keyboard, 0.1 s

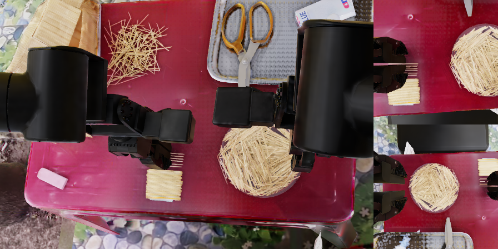R -25 776 185, -16 99 2, 13 0 99, 14. L -273 856 214, 12 99 -2, -14 0 -99, 4. Camera 875, -25 93 28, 96 26 0

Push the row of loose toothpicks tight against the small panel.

L> z3
